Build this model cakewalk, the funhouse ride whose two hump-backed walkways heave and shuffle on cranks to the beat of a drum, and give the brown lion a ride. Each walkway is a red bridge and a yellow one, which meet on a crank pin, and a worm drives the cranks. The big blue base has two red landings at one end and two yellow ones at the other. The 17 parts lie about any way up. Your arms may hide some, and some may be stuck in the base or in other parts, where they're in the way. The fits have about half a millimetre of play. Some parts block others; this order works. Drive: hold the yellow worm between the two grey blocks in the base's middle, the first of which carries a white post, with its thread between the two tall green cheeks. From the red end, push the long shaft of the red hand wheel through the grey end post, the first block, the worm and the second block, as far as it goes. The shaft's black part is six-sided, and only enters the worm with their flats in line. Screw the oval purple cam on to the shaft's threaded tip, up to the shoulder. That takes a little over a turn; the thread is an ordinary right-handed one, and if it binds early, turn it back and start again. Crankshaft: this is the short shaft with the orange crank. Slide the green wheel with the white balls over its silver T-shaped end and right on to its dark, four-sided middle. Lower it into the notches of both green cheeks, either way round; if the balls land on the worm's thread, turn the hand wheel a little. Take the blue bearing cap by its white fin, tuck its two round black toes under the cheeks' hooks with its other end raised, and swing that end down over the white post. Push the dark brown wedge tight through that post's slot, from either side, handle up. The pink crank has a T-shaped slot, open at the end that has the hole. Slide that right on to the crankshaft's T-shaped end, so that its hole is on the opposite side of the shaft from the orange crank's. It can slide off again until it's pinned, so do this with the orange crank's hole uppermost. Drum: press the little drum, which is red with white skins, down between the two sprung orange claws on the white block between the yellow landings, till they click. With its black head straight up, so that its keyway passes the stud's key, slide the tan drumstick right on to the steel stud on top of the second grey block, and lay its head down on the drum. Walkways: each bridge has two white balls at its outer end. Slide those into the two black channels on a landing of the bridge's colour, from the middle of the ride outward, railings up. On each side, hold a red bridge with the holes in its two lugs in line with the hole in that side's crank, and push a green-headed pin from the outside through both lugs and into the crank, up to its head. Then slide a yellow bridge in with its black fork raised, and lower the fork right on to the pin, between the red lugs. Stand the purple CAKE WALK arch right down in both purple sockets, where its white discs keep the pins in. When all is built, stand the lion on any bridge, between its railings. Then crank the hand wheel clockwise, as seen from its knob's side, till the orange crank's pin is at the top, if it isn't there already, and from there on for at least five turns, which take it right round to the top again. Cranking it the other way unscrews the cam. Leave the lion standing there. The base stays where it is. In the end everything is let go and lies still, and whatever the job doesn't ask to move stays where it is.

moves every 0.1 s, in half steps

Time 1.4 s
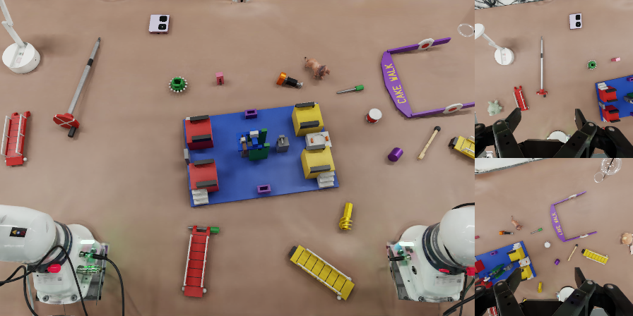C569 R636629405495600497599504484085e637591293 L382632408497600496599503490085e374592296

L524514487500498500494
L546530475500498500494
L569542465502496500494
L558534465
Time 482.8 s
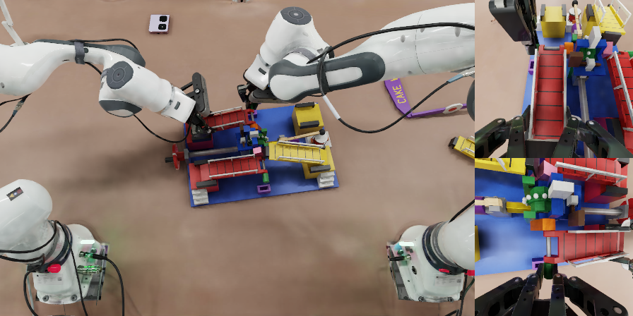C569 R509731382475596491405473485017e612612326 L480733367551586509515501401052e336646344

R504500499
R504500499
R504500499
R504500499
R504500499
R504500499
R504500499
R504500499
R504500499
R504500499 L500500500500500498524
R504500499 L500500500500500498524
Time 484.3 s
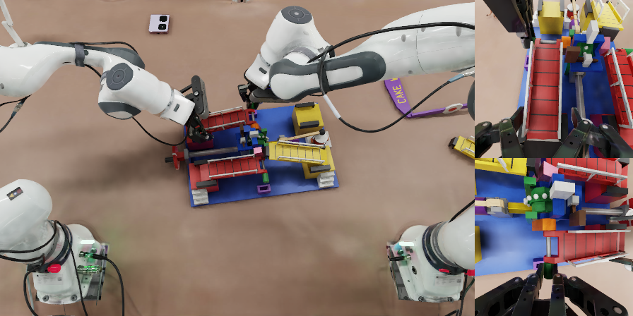C569 R510731382475596490405474486017e612612326 L479735365550586506516498401076e335646344

L509486517506500497500
L509486517506500497500
L509486517506500497500
L509486517506500497500
L509486517506500497500
L509486517506500497500
R498500502 L509486517506500497500
R497500507 L509488517506500499500
R497500507500500500520 L507490517506500499500
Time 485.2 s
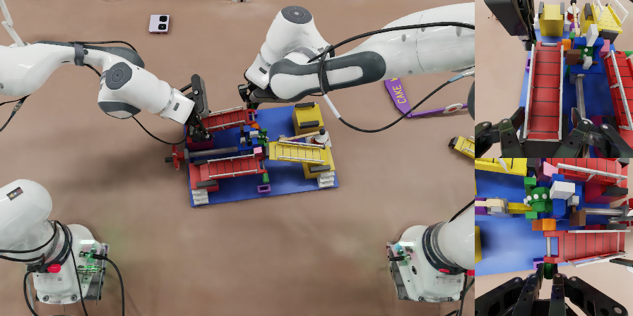C569 R510731382475596490405474486017e612612326 L479734366551586507516499401076e335645343

R497500507500500500520 L507494513
R497500507500500500520 L506498511
R494498511502500502514 L506498509
R487496517 L506498509
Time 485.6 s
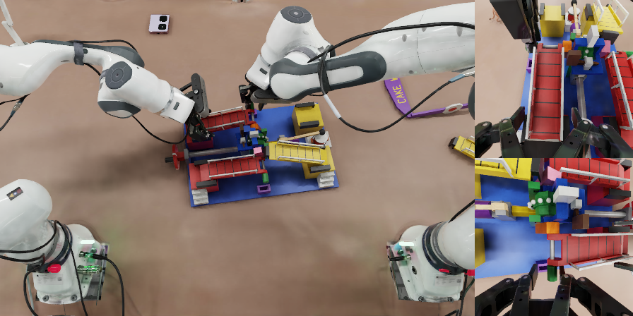C569 R511732381477597489404475486037e612612326 L479733366551586507516499401076e336645343

R486498515 L506498509
R487498517 L506498509
R487498517 L506498509
R487498517 L506498509
R487498517 L505500507
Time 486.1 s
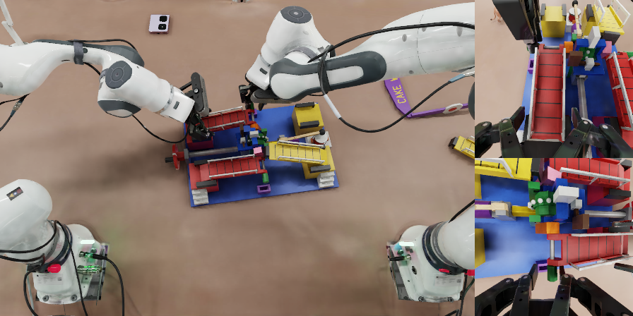C569 R511732381477597489404475486037e612612326 L479733367551586508516500401076e336645343

R487498517 L505500503
R487498517 L505502503
R487498517 L504502501
R488498514 L504502501
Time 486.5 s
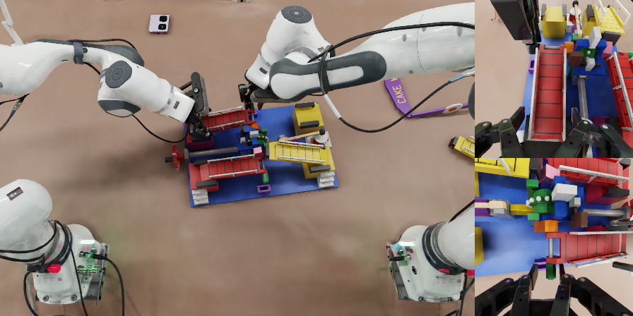C569 R510731381476596490404474486037e612612326 L479733367551586508516500401076e336645343

R492500510 L504502501
R493502507 L504502501
R495502507 L504502501
R495502507 L504502501
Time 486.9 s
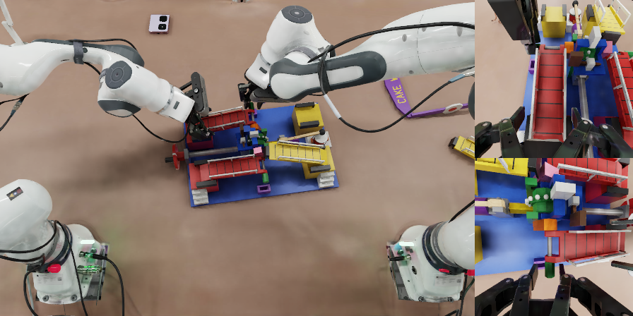C569 R510731382475596490404474486037e612612326 L479733367551585509516501401076e336645343

R495502507 L504502499
R495502507 L504502499
R495502507 L504502499
R495502505 L504502499
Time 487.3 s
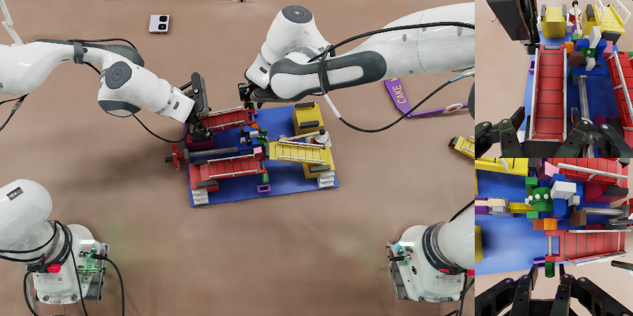C569 R510731382475596491405474486037e612612326 L479733367551585509515501401076e336645343

R495502505 L504502499
R494504503 L504502499
R494504501 L504502499
R494504501
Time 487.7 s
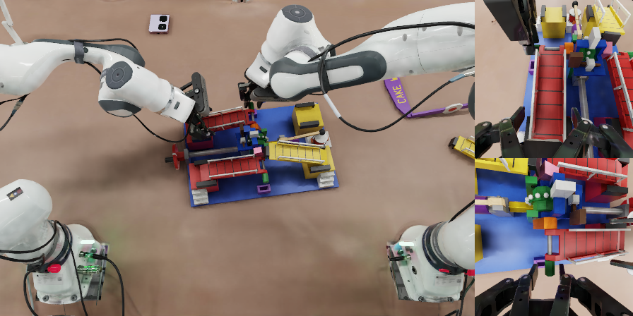C569 R510731382475596491405474486037e612612326 L480733367551585509515501401076e336645343

R494504501
R496504501
R496504501
R498504502
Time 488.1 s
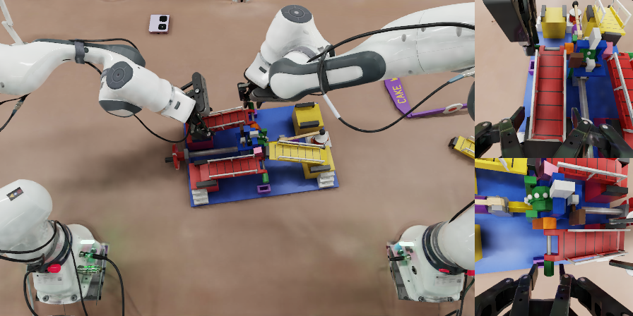C569 R510731382475596491405474485037e612612326 L480733367551585509516501401076e336645344

R498504502
R498504502
R498504500
R498504500
R500484510 L496478499
R502466520 L489456498
R510428522 L479420496
R522398518 L464394493
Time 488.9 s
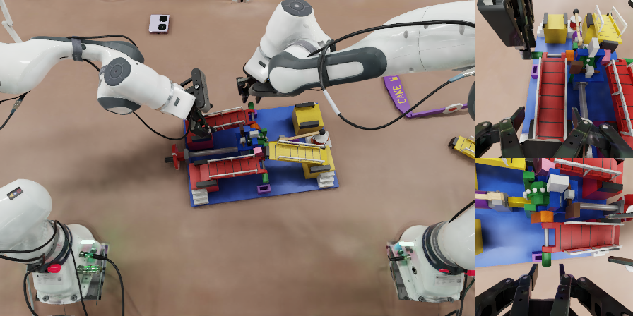C569 R509726386474596492405473485037e612611325 L481727368553584510517501401076e335644342

R541396488495516495505 L452406483488510512500
R555406457493532493505 L444432474479518520500
R566432431492546489510 L450466471471526528495
R575458413493552487505 L462486471465528529495
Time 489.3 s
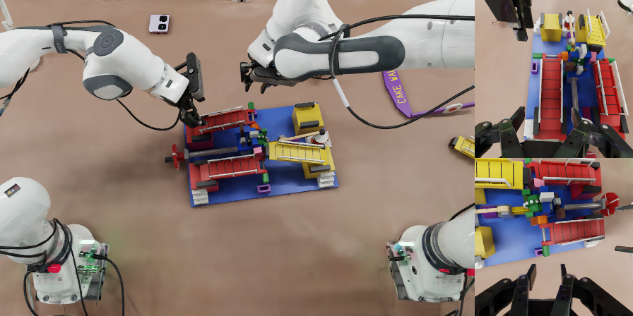C569 R512713385474596493403474499044e615605318 L474717367544590499512493401074e331641339

R579478410493556485509 L473492477462530525493
R578488416495558487500 L483490477457532522500
R570494428497558486507 L487488474455532519495
R565496433498558488500 L487484472452530517500
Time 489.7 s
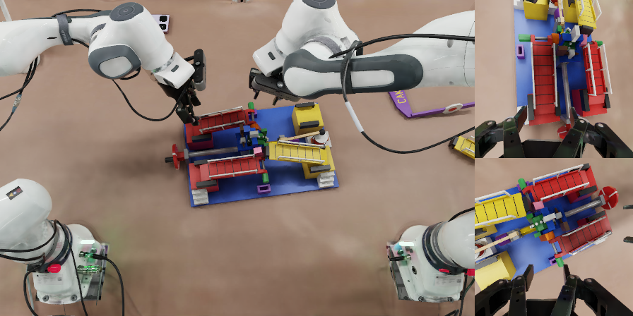C569 R519710375479598496405481526052e617598306 L470718365528593478503477403068e337642343

R559498436498560488507 L484482470450530514494
R556498439498560490500 L480484469447528512500
R556498443498560490507 L474486468442526507493
R556498443498560490500 L471486467440522503500
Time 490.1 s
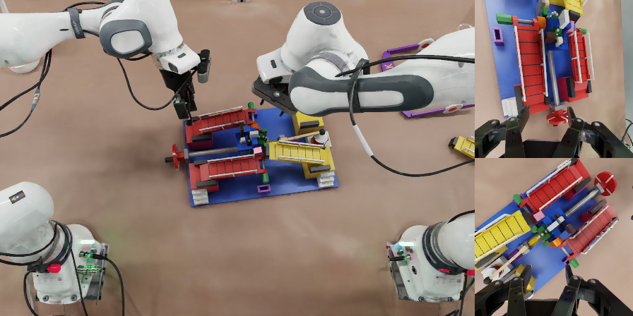C569 R524710367483599499415486552059e618595298 L465717363515588456498455411061e343646347

R557498445498560488507 L467484466439518499493
R557500445498558488500 L465484464438514495500
R557500445498558488508 L462484460437510489493
R559502444498558488500 L458482459436504484500
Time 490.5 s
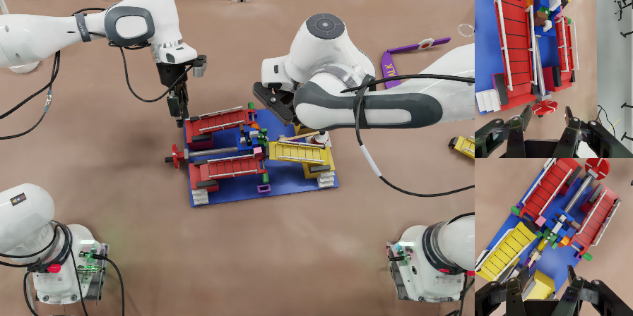C569 R528710361487599501433491573066e620592291 L459718359510574434497434425054e345652350

R560502442497558486507 L455484458439496477492
R562502441497558486500 L451484458441488470500
R562500440497558486506 L445486457449480465492e397562460
R560500440497558486500 L441488454456472459500e377552442
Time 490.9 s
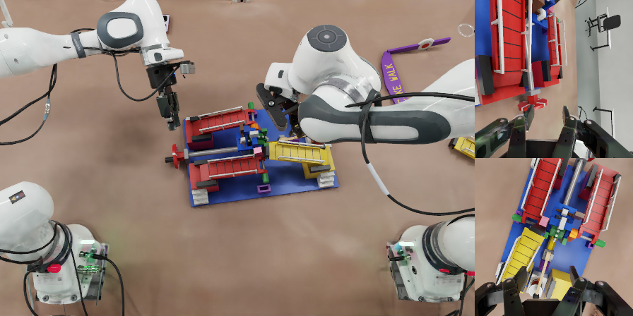C569 R533711355493600501455495589072e621591285 L452720356520555419498418443046e338662348

R562502440497560486500 L442492452467466455492
R562504440497560486500 L448494449477462455500
R563508437497560486500 L455494447488458456494e357520389
R563510437497558486500 L465492445495458454500e365510379
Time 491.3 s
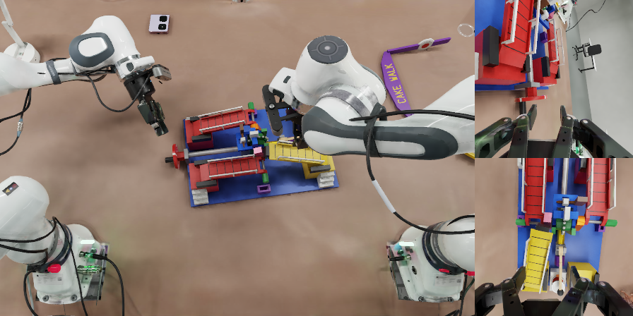C569 R538712348498600500482500598074e622590280 L443725354544543421496413450039e320667337

R557520448500548488500 L472496448504458457500
R551532460500536490500 L475500452511458459500
R543526471500524492500 L479502455515458463500
R535518481501514494500 L482508461522460463500e418494365
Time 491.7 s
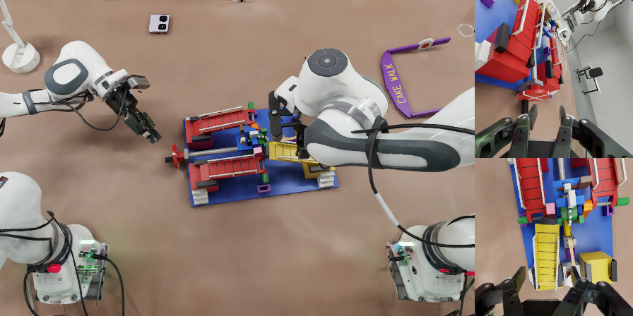C569 R542715343502600498497502600074e622590277 L438730350566538436495416445038e305669320

R527508491503510495500 L485514464528460466500e430492367
R521504494504508497500 L485520466533462471500
R521504494504508497500 L484526468536464477500
R521504494504508497500 L484528468539464480500
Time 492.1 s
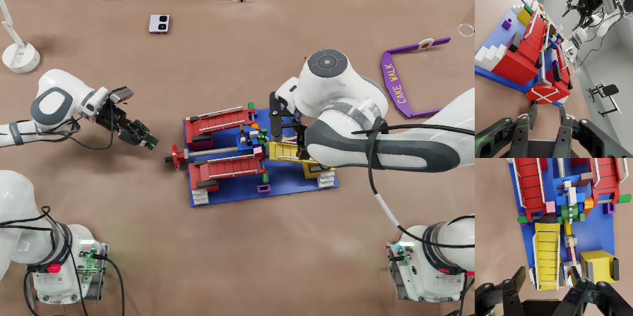C569 R542715343502600498498502600074e622590277 L435736349582537457498426433038e296671303

R521504494504506497500 L487524472539468482500
R521504494504506497500 L491518473536472485500e476484407
R521504494504506497500 L494510477532476488500e484482426
R521504494504506497500 L498502478523486494500
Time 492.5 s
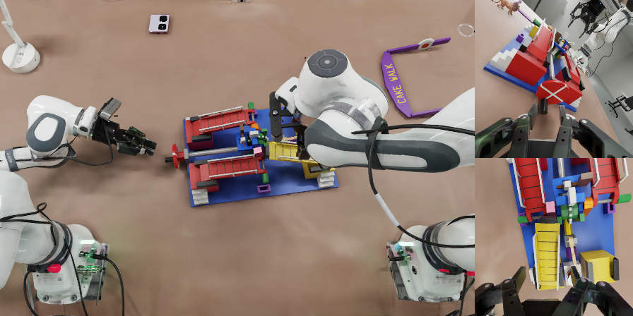C569 R542715343502600498498502600074e622590277 L434742348590536476505436423038e293673291

R521504494504506497500 L496500478520488496500
R521504494504506497500 L494502481520490498500
R519502494504506497500 L494504481520490498500
R516500497 L492504477520488496500
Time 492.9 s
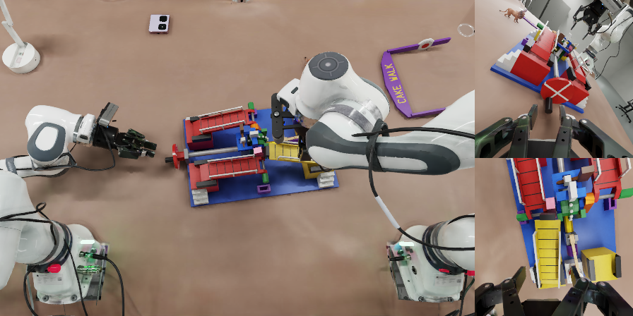C569 R544716342503600499500501600074e622590276 L434744348592536483509441419038e292674288

R510498498 L492502477522488496500
R504496499 L492496477519488494500
L494488479513492495500
L498482480509496496500
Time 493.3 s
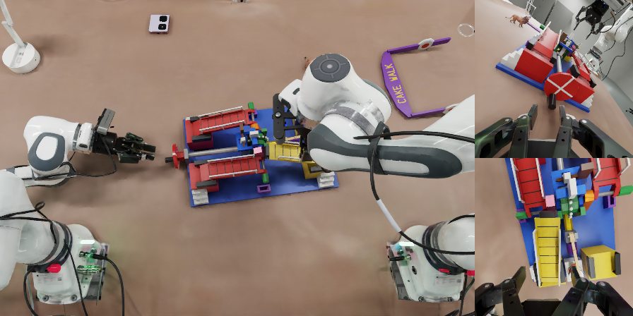C569 R545716342504600500500500600074e622590274 L432747347593536490512445417038e292675284

L501478484508498499500
L501478486508500499500
L501478484508500499500
L501478484508500499500
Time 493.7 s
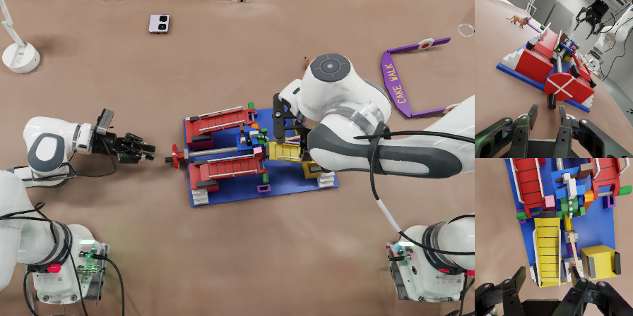C569 R545716342504600499501500600074e622590274 L432747347593536490512446417038e292675284

L501478484508500499500
L501478484508500499500
L501478484508500499500
L501478484508500499500
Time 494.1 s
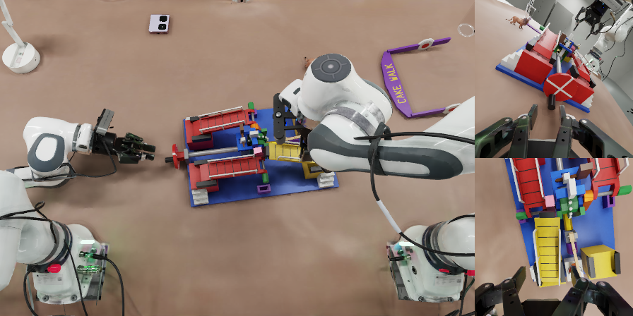C569 R545716342504600500501500600074e623590274 L433746347593535491512447416038e292675283

L499482484506500499500
L496488489
L495496493
L495500497
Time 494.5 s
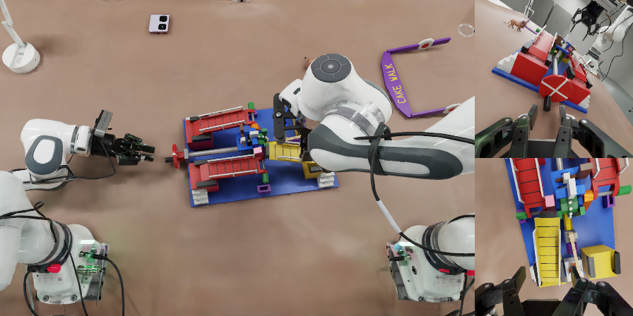C569 R545716342504600500501500600074e623590274 L433744345593535492512448415038e291674281

hold
hold
hold
R500520500
R502538502
